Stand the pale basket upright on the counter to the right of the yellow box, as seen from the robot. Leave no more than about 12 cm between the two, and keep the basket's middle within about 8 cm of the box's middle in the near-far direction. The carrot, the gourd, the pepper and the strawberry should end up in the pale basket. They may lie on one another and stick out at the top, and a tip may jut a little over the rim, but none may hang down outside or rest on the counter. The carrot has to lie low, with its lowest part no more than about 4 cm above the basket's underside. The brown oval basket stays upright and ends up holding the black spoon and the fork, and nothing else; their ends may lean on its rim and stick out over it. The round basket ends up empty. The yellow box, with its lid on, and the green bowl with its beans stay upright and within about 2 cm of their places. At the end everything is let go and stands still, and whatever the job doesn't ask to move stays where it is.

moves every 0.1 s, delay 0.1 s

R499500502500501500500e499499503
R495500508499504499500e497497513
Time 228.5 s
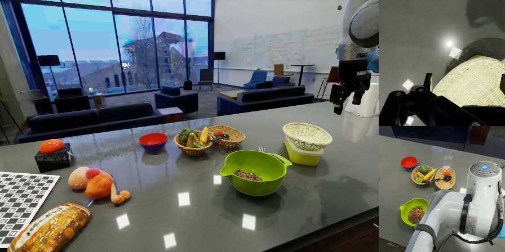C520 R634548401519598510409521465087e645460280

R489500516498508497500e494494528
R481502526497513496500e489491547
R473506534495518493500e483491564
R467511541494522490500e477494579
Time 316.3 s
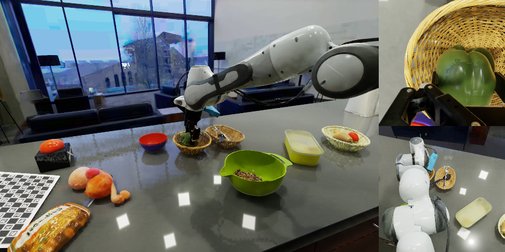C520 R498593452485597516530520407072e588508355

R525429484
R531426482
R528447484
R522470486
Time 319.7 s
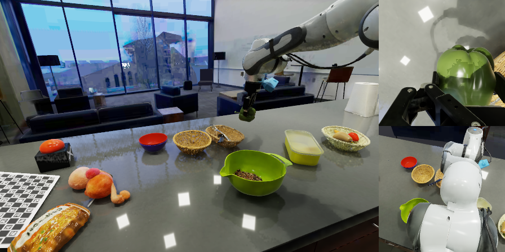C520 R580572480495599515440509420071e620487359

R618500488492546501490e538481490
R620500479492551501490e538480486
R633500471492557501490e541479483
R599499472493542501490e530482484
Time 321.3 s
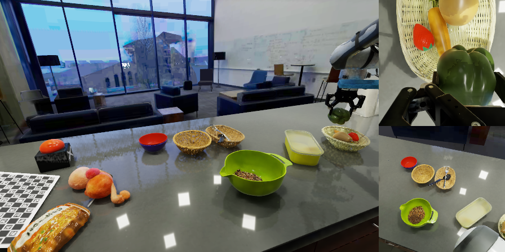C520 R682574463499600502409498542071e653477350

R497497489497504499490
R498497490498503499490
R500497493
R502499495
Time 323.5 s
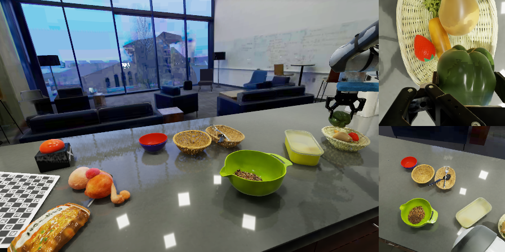C520 R681579460500600499411500545070e652476350

R499530502
R499517502
R499509501
R500507500
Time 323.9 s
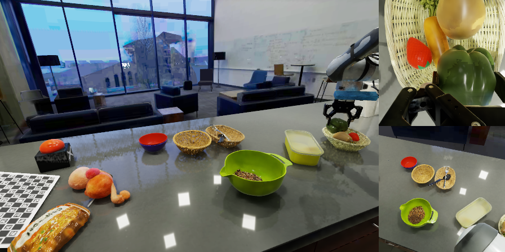C520 R680586460500600499411500545070e652479352

R500506500
R500506500501500500517
R500505500501500500517
R500504500501500500517
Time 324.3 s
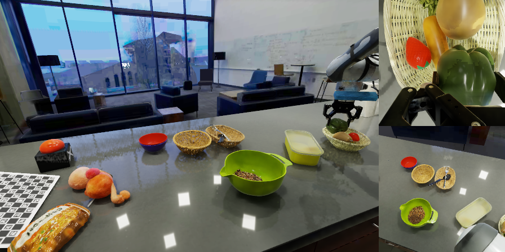C520 R680587460500600500411500545073e652479352

R500502500500500500512
R500491500
R500481500
R501464498
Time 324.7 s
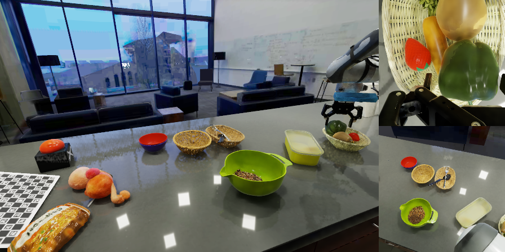C520 R680587460500600500411500545087e652478352

R502449494
R504437486
R506431480
R506433476
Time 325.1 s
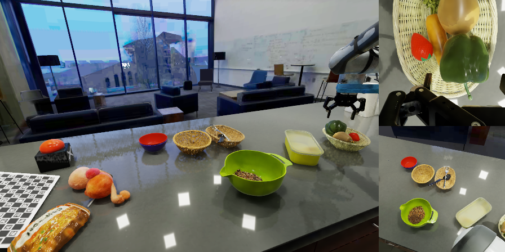C520 R681576460501600501411500545087e652475348

R506438475
R504457480
R502475486
R501489491498498501500
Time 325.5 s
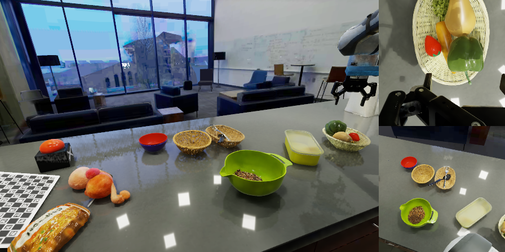C520 R683560455501600502412500547087e650470341

R500496493498497501500
R500497493498497501500
R500497495499497501500
R500496497
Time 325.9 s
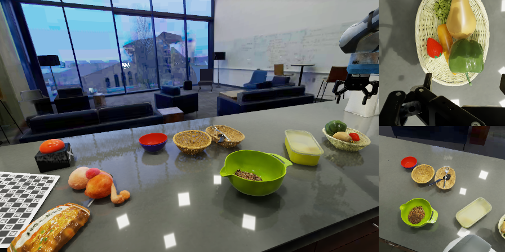C520 R683559454501600500411501546087e650470340

R500496498
R499496499
R498497500
R498499501
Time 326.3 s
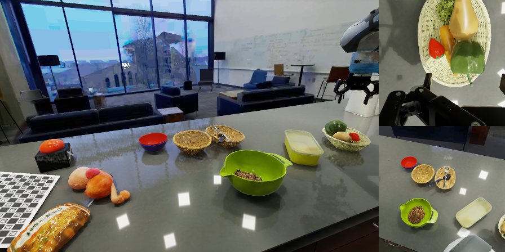C520 R683558453501600500411501545087e650469340

R498500501
hold
hold
hold
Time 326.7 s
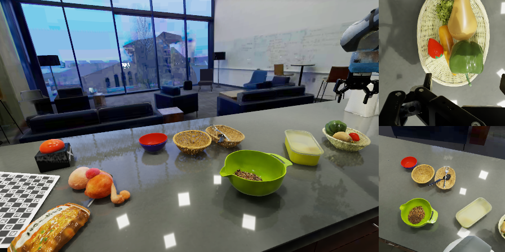C520 R683557453500600500410500544087e650469340

hold
hold
hold
hold
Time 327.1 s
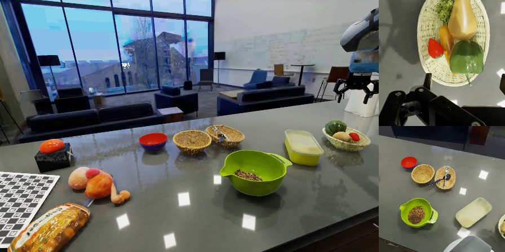C520 R683557453500600500410500544087e650469340

hold
hold
hold
hold
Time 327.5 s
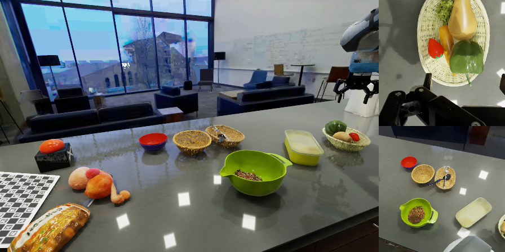C520 R683557453500600500410500544087e650469340

hold
hold
hold
hold
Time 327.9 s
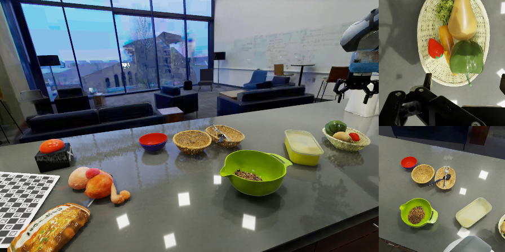C520 R683557453500600500410500544087e650469340

done
